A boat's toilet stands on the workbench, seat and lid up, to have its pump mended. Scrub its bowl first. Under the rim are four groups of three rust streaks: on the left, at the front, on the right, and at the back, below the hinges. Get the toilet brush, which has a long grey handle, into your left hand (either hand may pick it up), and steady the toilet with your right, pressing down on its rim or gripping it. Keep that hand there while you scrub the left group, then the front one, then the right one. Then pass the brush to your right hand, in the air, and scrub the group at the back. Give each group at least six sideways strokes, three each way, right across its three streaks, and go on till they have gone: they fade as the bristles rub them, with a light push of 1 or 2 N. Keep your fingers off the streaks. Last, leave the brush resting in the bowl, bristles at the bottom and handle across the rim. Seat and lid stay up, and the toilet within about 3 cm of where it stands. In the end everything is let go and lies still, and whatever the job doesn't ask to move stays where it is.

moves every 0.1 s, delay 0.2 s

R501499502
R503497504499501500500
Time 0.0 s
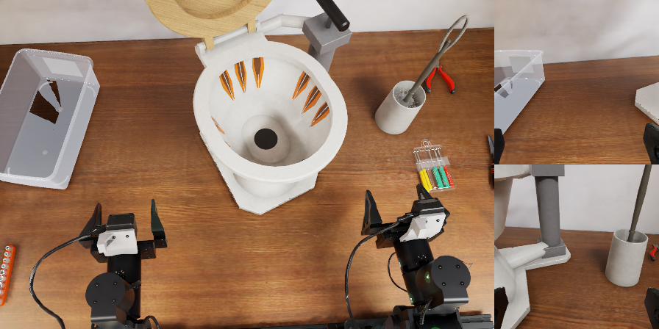C567 R570678314487509599599499514095 L445681308490511599599506510094

R508493511499504500494
R511487517499505501494
R517480527499507501489
R521471534500509501492
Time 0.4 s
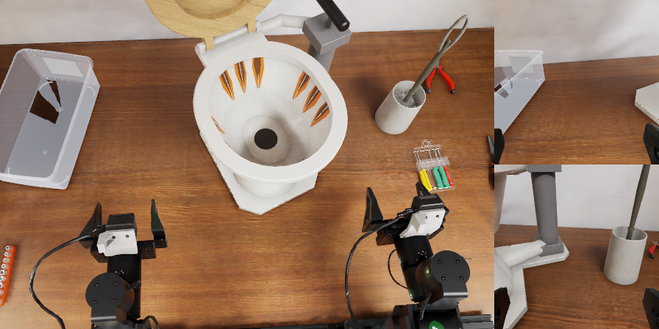C567 R571679316488511599599499512091 L445681308490511599599506510094

R524466544502510501487
R527467550503511502491
R532471558504512502486
R534472563506513503490
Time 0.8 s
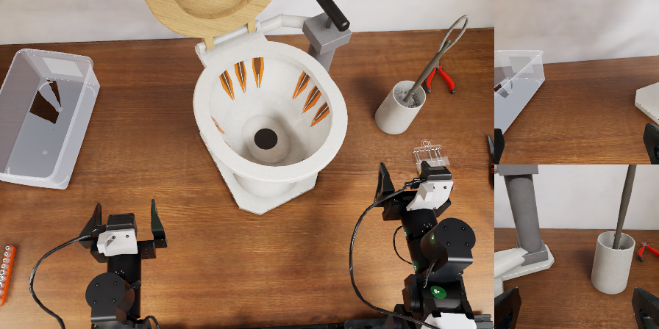C567 R576675328495515599600500505075 L445681308490511599599506510094

R532475560506512502489
R530476554507511502493
R524477539508508502495
R518480528507507501500
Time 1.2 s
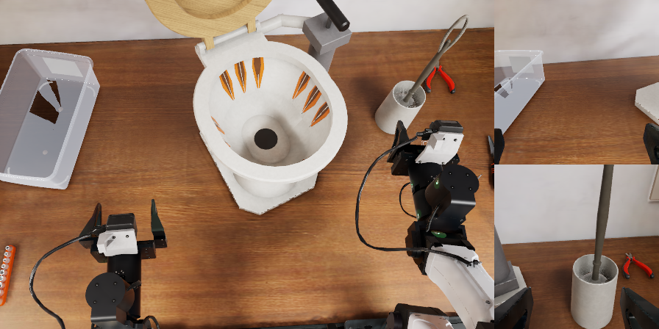C567 R584673347505515599600501495059 L445681308490511599599506510094

R512483516506505501500
R509482510505504501500
R507482507505503501500
R506482506505502501500
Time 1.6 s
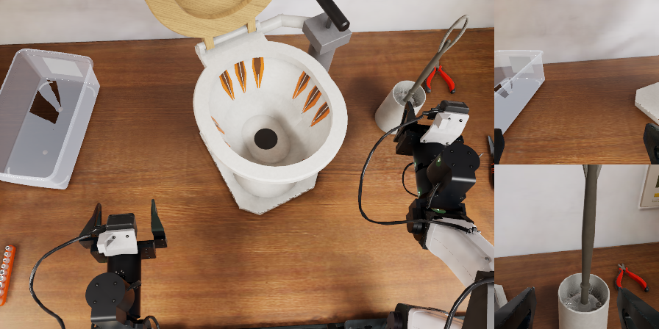C567 R588672355510513599599502490056 L445681308490511599599506510094

R506483506505502501500
R506483506505502501500
R504487505504502500500
R503492503
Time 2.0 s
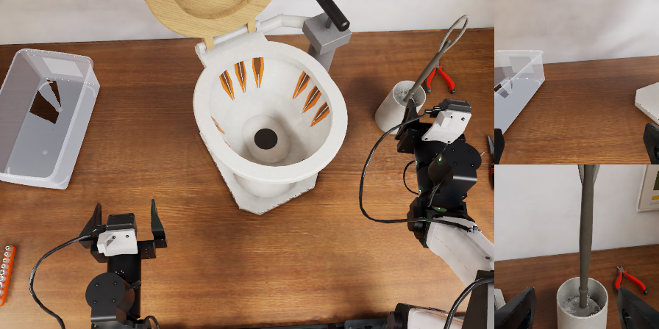C567 R589671355510512599599502489056 L445681308490511599599506510094

R502497501
hold
hold
hold
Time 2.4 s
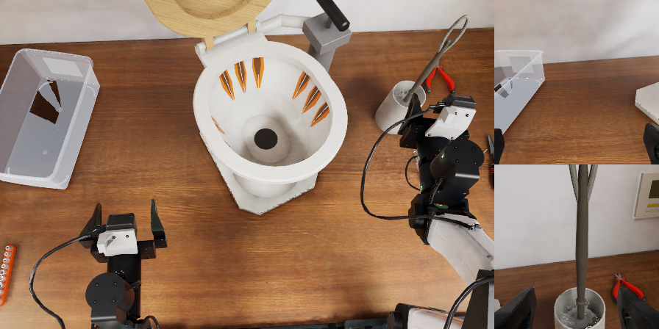C567 R590668357512509599599503488056 L445681308490511599599506510094

R502499510499500500495
R504498519499500500495
R508499534498501500490
R510503544496501500492
R510505542496501500491
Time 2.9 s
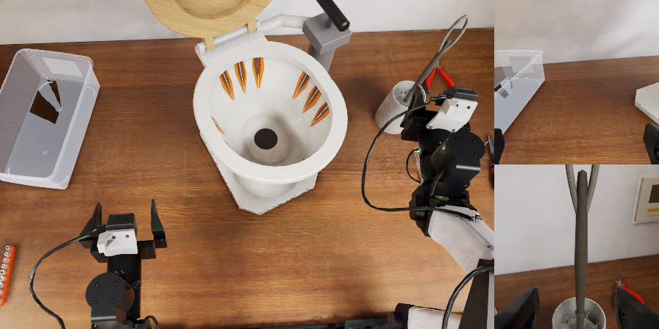C567 R591666361512508599599503487050 L445681308490511599599506510094

R508505535497500500495
R506506529497500500492
R505507528498500500494
R503508521498500500495
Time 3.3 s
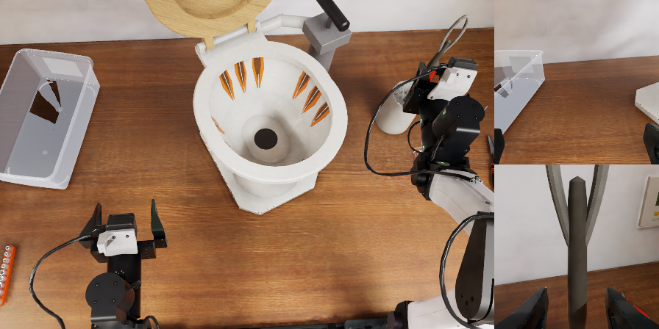C567 R594666376513510599599503486039 L445681308490511599599506510094

R502508515
R501505507
R500504503
R499505500
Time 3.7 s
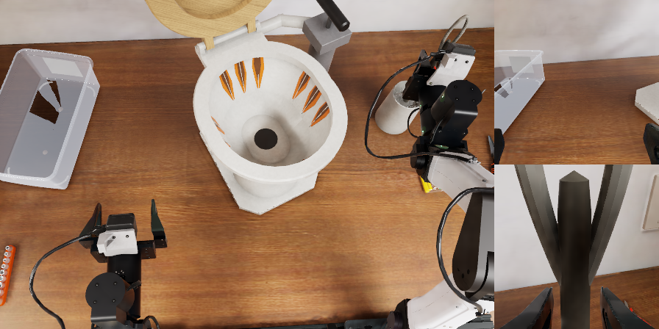C567 R595667383514511598599503486033 L445681308490511599599506510094

R499506500
R499506500498499500467
R499505500498499500467
R499504500499499500490
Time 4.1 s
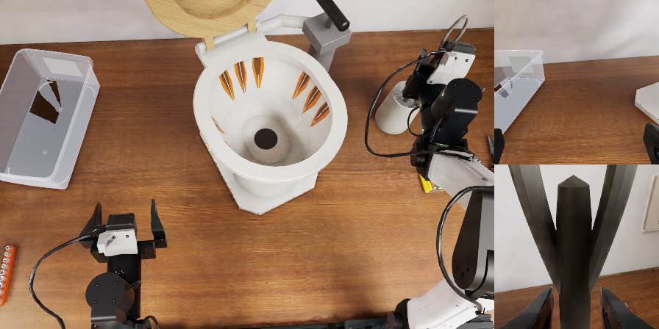C567 R595667383514511598599503486022 L445681308490511599599506510094

R499504500499499500490
R499504500499499500490
R499496497500499500490
R498489495502500499490
R497469487507500499490
R496449480511500498490
R494429472516499497490
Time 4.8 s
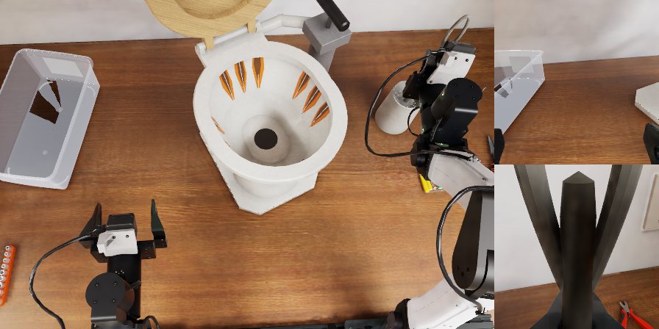C567 R595668383514511598599503486011 L445681308490511599599506510094

R494418467519499497490
R494422466518500497490
R494430467517500497490
R495448472513500498490
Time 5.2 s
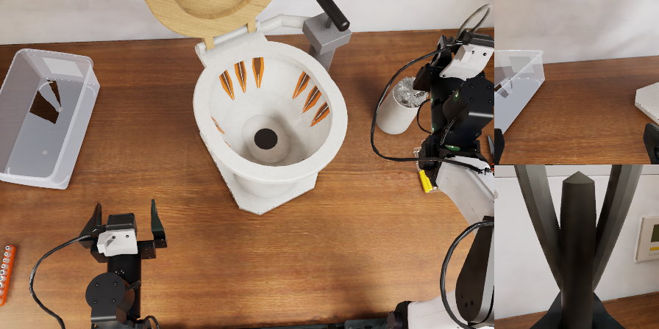C567 R595652378514499599599503486011 L445681308490511599599506510094

R495461477510500498490
R496475484506500499490
R497484488505499499490
R497487489504500499490
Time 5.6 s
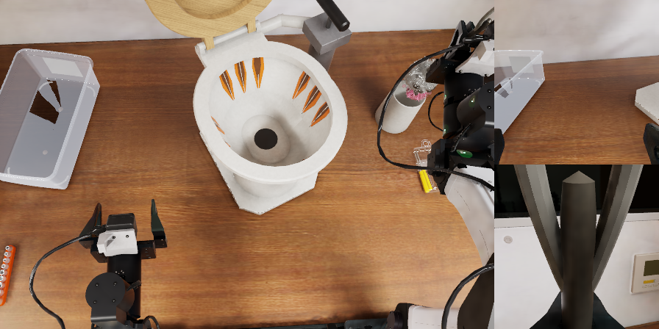C567 R594634372514486598599503486011 L445681308490511599599506510094

R497487490504500499490
R498487489504500499490
R497487489504500499490
R497489491503500499490
R498493494
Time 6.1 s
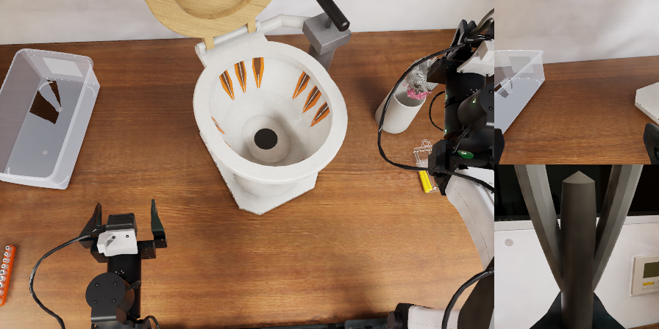C567 R594633371514485598599503486011 L445681308490511599599506510094

R499499498
R499502499
hold
hold
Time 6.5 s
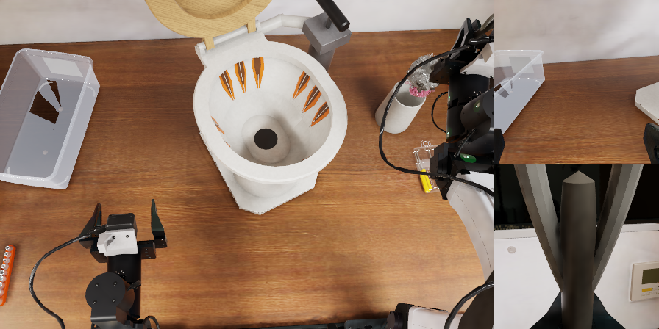C567 R593630369514482597599502487011 L445681308490511599599506510094

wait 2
R496494498501497500490 L504496501500502500500
R491488496502494500490 L508492502499505501500
R476473490505486501490 L520479505498511502494
R463461485506479502490 L531463508499517503494
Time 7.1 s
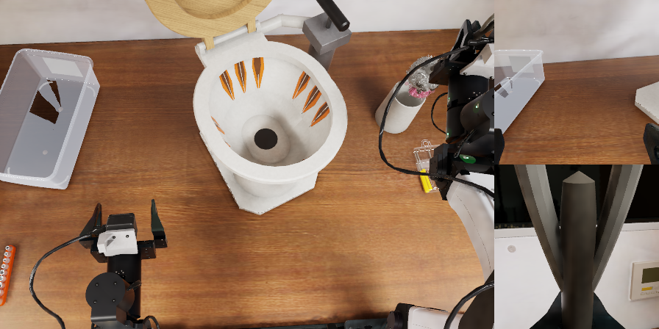C567 R593630369513481597599502487011 L445682308490512599599506510094

R450447479508471503490 L545443514501525504490
R441436475510466504490 L553436517501529504492
R430428474511462505490 L559436521501531504489
R425428473510459505490 L561437522502532504493
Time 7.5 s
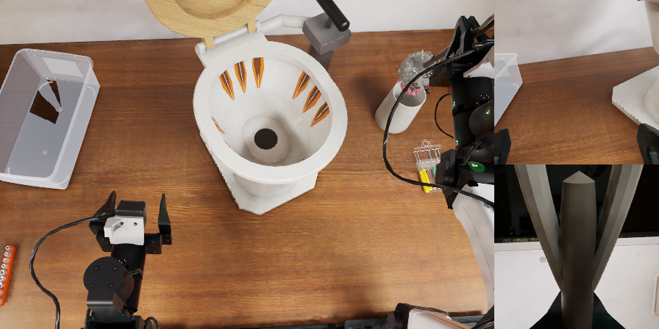C567 R587623364500478598600504500011 L452676310502518598600507497086

R419443474507456505490 L562440524503532504490
R416457475505453504490 L564442524505532504493
R414486479500451500490 L566444525506532503490
R415508484497451496490 L566445525507531502493
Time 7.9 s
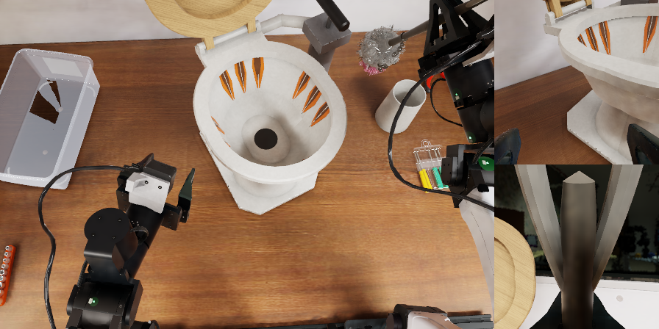C567 R562600355461465585590505543011 L472659320534524591592509463071

R420540493492454491490 L566446525509530501490
R425557497490456487490 L566447524510530501493
R437561497492462485490 L560450520510527500492
R445562497493466485490 L553456517510525500494
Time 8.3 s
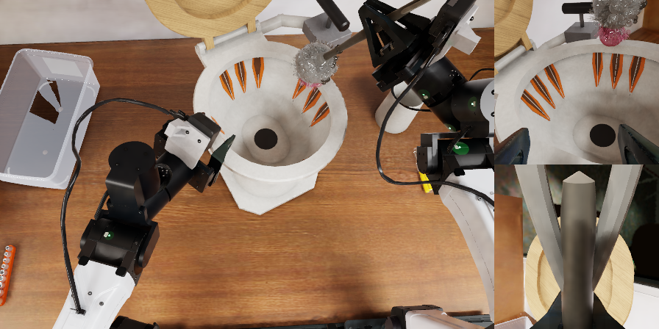C567 R537602350425466557560501580011 L492647332559525577577511437059

R461547496496475489490 L540467509508519499495
R472533496498482492490 L530474504507515499500
R485517498500489495490 L519480499506510499500
R491509501500494497490 L512481498506507499500
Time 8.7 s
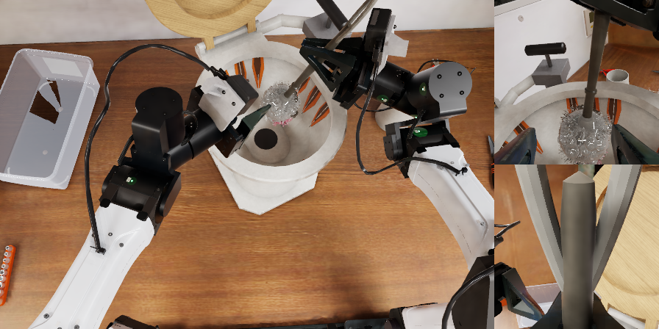C567 R521620348407480531531502595011 L506638339574521564563514423051

R494505504499497498490 L508483497505505499500
R495504506 L507484498505504499500
R495503506 L506485498505504499500
R495503506 L506485498505504499500
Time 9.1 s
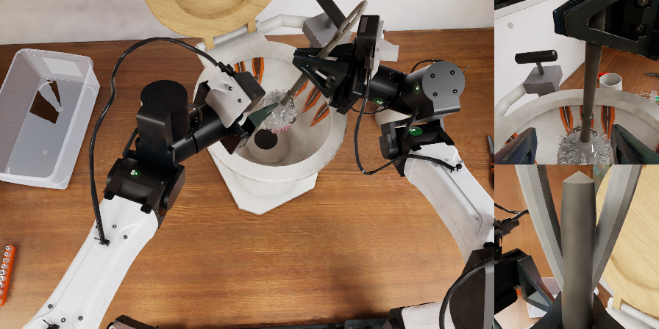C567 R519622346405482525526500597011 L509637340576521561559515421051

R496502506 L505487498504503500500
R498501504 L504493499
R499499502 L502498500
hold
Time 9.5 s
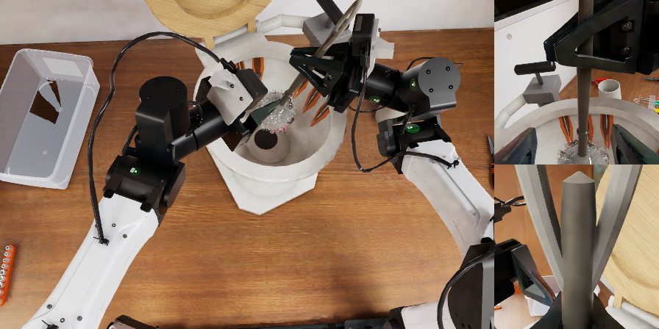C567 R518623348404484525525501597011 L510633339578518560557518420051

hold
hold
hold
hold
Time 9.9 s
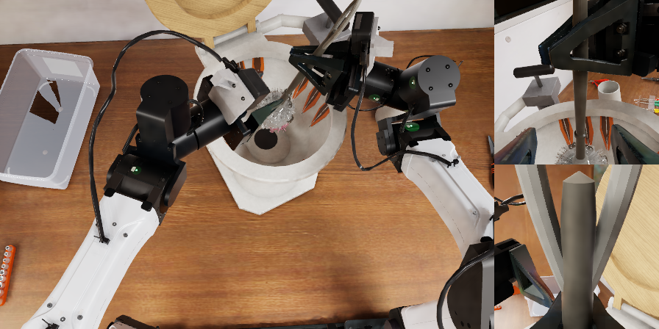C567 R518623348404484524524501597011 L510633339579518559556518420051

L505502503500498500500
L511504507500496501500
L521507514500494502495
L525508522500491503495
L526508526499492502493
L523507529499494502495
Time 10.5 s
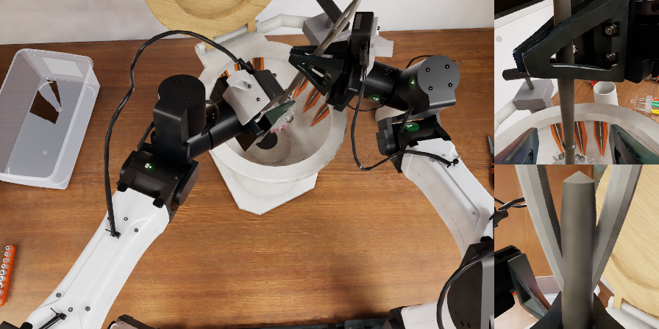C567 R518623348404484524524501597011 L517635340579519558555519419048

L515504524499495501500
L509502518500496500500
L503499510500496499500
L500498507501497499500
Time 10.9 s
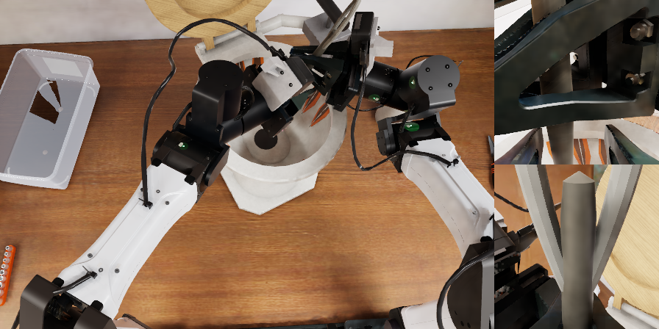C567 R518623348404484524524501597011 L525638347577523559556519420042

L498497505501497499460
L498497504500497499460
L499498503500498499482
L501499501500499499489
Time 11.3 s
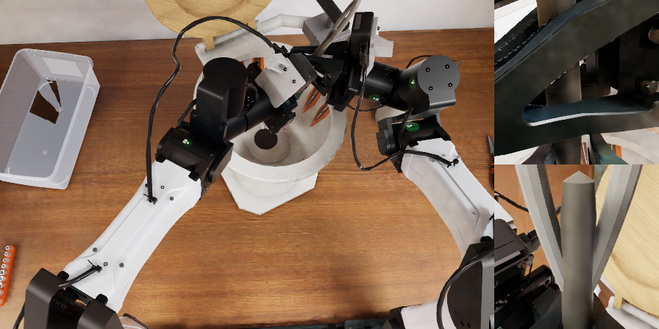C567 R518623348404484524524501597011 L526638349576523561558520421015

L501499501500499499489
L501499501500499499489
hold
hold
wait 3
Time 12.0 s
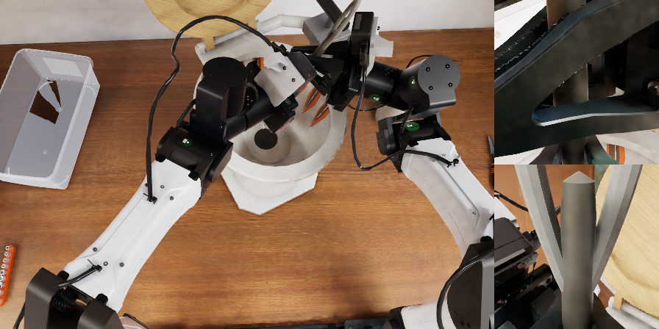C567 R518623348404484524524501597011 L526638349575522562559520421012

R500500501500500500518
R500500501500500500518
R500501500500500500513
R500502499 L495501502
R500502499 L495500502
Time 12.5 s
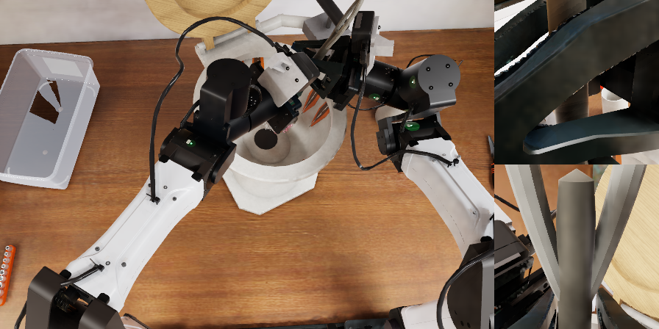C567 R518622348405483525525501597027 L527638349576522562559518421012

R500502499 L495500502
R509504498499501499500 L496500501
R518506496499503499500 L497500501
R538515491496508495500 L497501502501497501490
R557523485494512492500 L496501504501494501490
R554521483495508488500 L495501507500486501490
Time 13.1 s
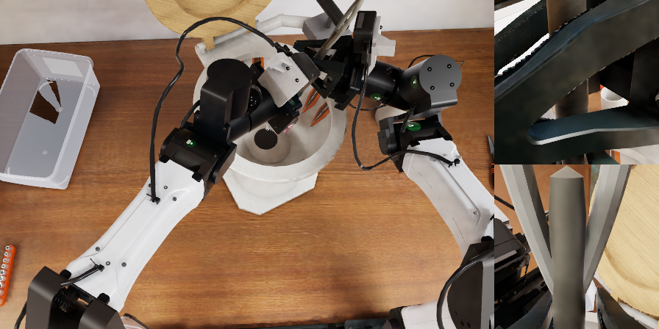C567 R520624349405485527527503596027 L527638349576522562559518421012

R543520488497504487500 L494501508500479500490
R524519493499498487495 L492500509500470499490
R515508495503494488495 L488501510500463498490
R509498500507493488494 L479504511499457498490
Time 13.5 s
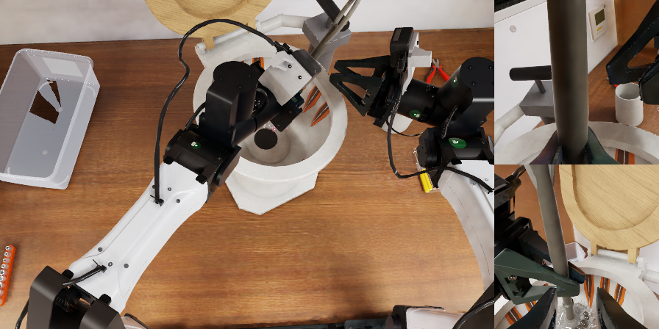C567 R536634347408501539538519591027 L526638352567522571568520430012

R507501506507493489500 L472506511499453498490
R506506511506493489494 L466508511499451497490
R506508513505493489495 L464508510499451497490
R506507514506492488493 L461503506500451497490
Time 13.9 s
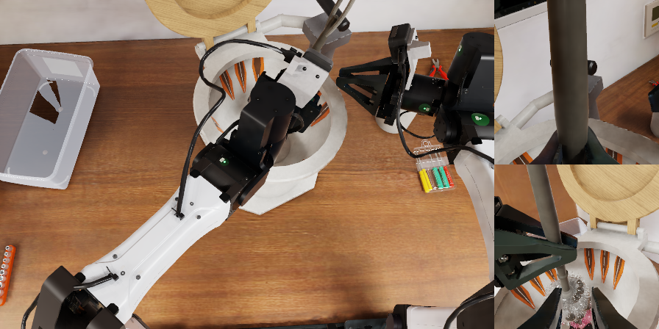C567 R538638348407516533536524590019 L524638353537521591589520459012

R506508516506492487495 L459497502502451496490
R507509518507492486495 L462493497505455495490
R508512518506491486500 L465492494507459495490
R509514516504490487500 L473492493507468496490
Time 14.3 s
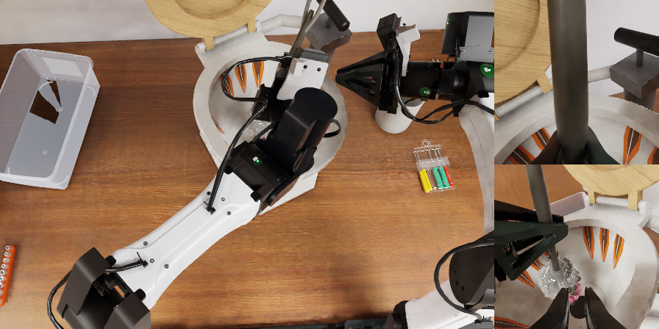C567 R539642352407530524532530590011 L515642356493524597598522501012

R509517515504489487500 L480491493508476497490
R507515511505490490492 L488491494507485497490
R506511508506492493492 L494493494505491498490
R505505504506494497500 L499496495503495499490
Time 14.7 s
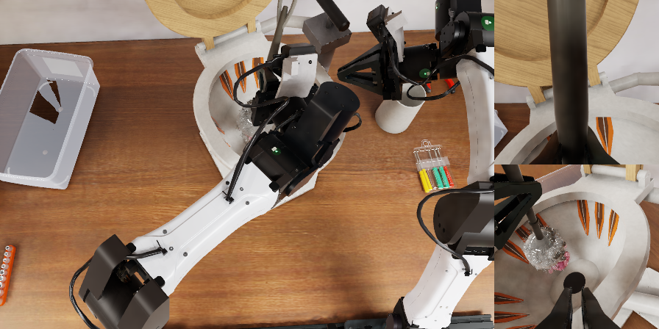C567 R541647356411544512528532591004 L507641355466520592593520531012

R503500502505497499500 L501498496502497499490
R502499501504498501500 L503499496
R501498500 L503499496
R501498500 L502500497
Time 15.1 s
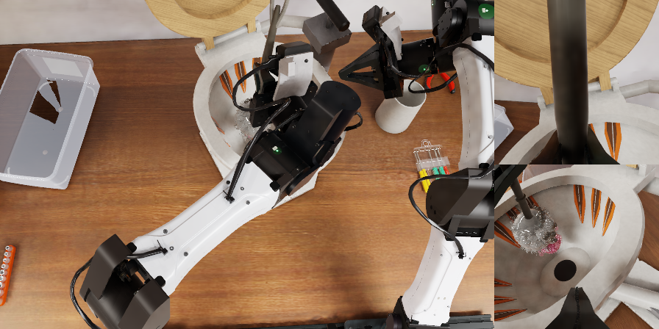C567 R542650357413549509525526593000 L505640355461518590592518535012

R501498500
R500497501
R499497500
R499498500
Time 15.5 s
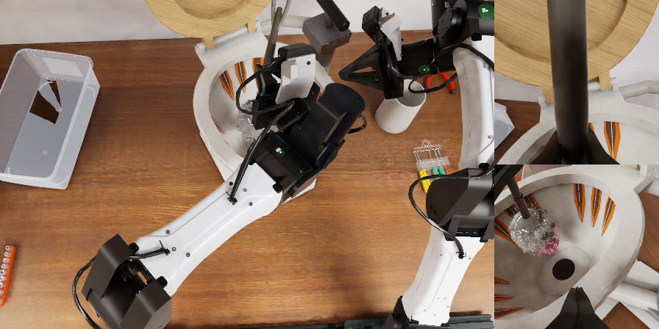C567 R542650357413549509524525594000 L506639354460518590591517537012

hold
hold
hold
hold
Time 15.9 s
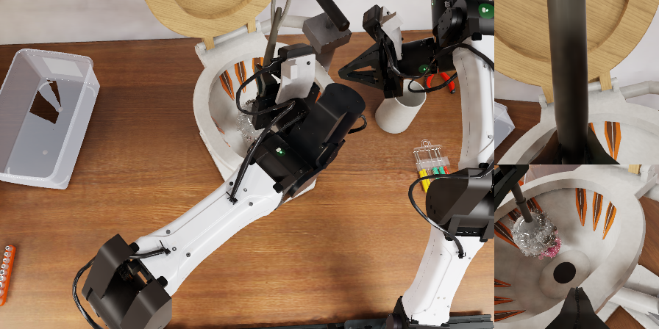C567 R542649357412547509523524594000 L506639354460518590591517537012

hold
R498505500 L498499497499501503490
R496508501 L495498495498502504490
R490516499 L495498495498502504490
R486519497 L495498495499502503490
R486513492 L495498495
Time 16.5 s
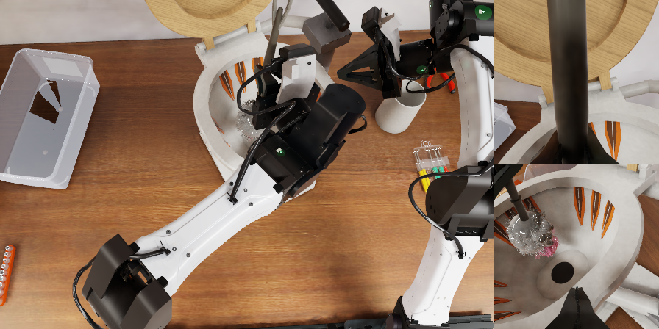C567 R542652359412547509523525594000 L506639354460518590591519537012

R487502488 L495498495
R489504488 L494498495
R492508490498500498500 L495498495
R494512492497500497500 L496497496
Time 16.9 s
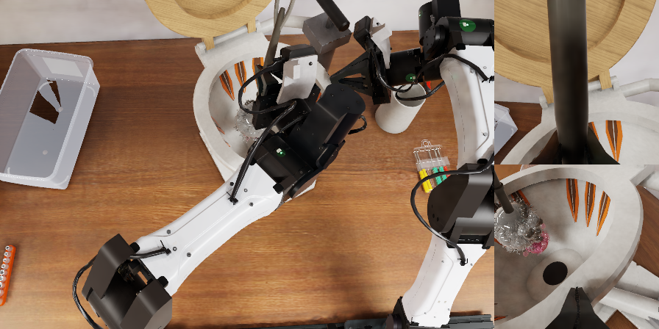C567 R540657360411545510523524594000 L506640354460517590591520536012

R495516492497500496500 L497496498
R496518493496500495500 L499498499
R497518493496500495500
R497518494495500494500 L500502501
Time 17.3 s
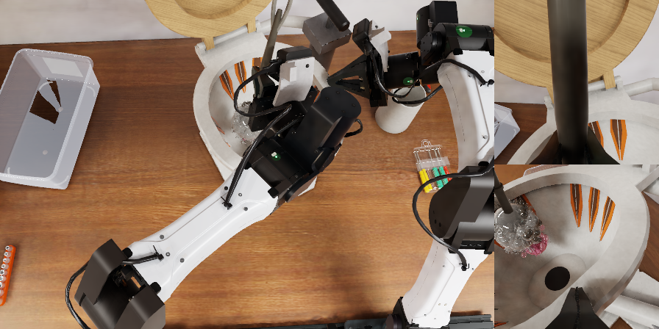C567 R539657359410542511522524595000 L504639352461517590591521535012

R498518494495501493500 L500502501
R498518494496501493500
R498518494495501492500
R499518494495501492500
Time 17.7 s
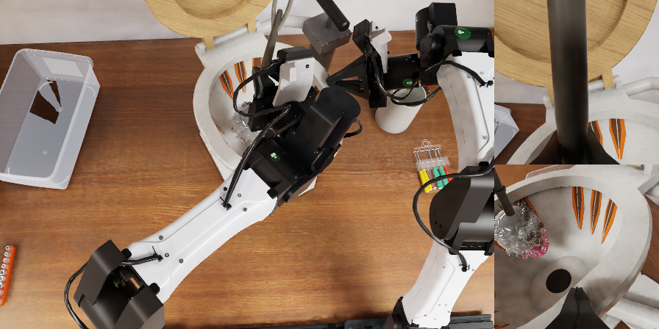C567 R538657359409540511521524595000 L505639352462517591591521535012

R499518495495501492500
R500517497496501493500
R501517499496501493500
R502517500496501493500
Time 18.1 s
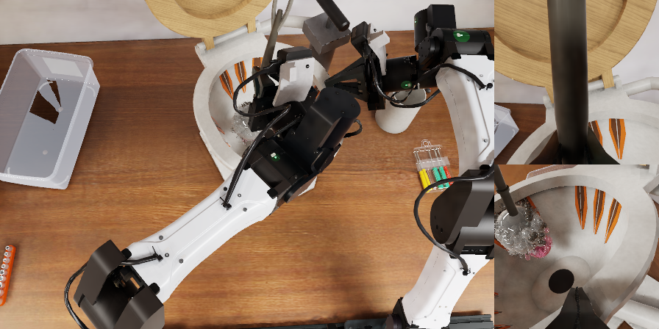C567 R537657357409541510522524595000 L505639352462517591591521535012

R502517500497501493500
R503517501497500493500
R502517501497500493500
R502517501498500493500
R503517502498501493500
R503517502497501493500
R502517501497500493500 L478504527501492499490
R503517501498500493500 L456507554503485497490
R503517502498500493500 L458510546501486499490
R503517502498501493500 L474512524498493502490
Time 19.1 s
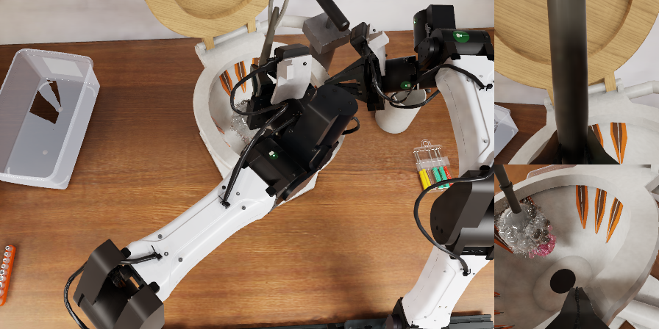C567 R537657357409541510522525594000 L501638356459516590590518539012

R502517502497501493500 L514507464496510504490
R502517501497501493500 L533508421495520506490
R503517501497500493500 L556501414497525505490
R503517501497500493500 L568491431500524503490
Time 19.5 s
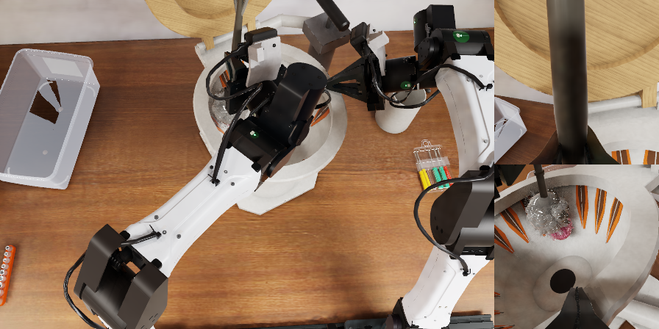C567 R537657357409541510522525594000 L493642362452517586588517545012

R502517502498500493500 L533500468499511504490
R503517502498501493500 L496509491498500505490
R503517502498501493500 L450509540498482504490
R503517501498500493500 L422503578499470503490
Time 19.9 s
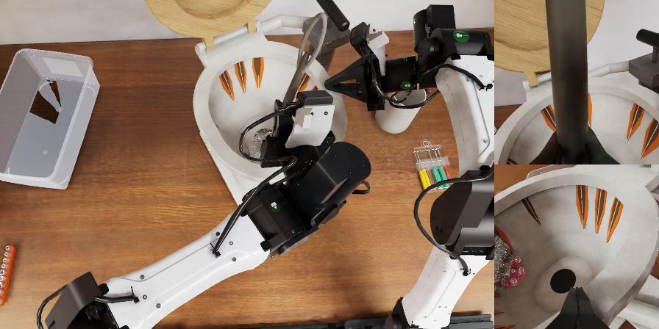C567 R537657357409541510522525594000 L513640337479517596597518517012

R503517501497500493500 L440500589501472501490
R503517502498500493500 L475500579502481500490
R503517502498501493500 L495505528499493503490
R502517502498501493500 L497505486497500505490
